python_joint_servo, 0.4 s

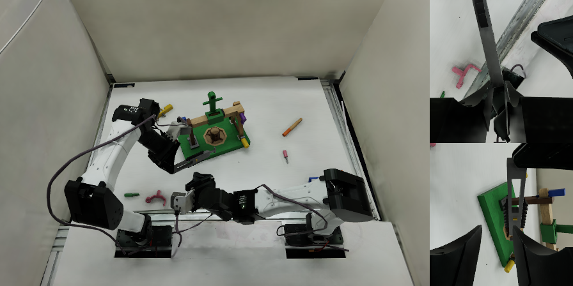R joints 85 90 54 9 33 -44, 147 109 184, 60 70 -38, 59 -8 80, 38. L joints -13 82 78 -86 31 34, 184 191 210, -9 -50 -86, -72 -57 41, 15. Camera -191 23 964, 53 2 -85, -1 -100 -3
right.servo_j([1.483, 1.569, 0.941, 0.161, 0.573, -0.772])
right.gripper.move(0.038)
left.servo_j([-0.229, 1.429, 1.368, -1.495, 0.537, 0.601])
left.gripper.move(0.015)

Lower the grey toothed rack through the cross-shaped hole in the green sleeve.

right.servo_j([1.475, 1.588, 0.963, 0.196, 0.565, -0.794])
left.servo_j([-0.320, 1.441, 1.342, -1.483, 0.533, 0.500])
left.gripper.move(0.000)
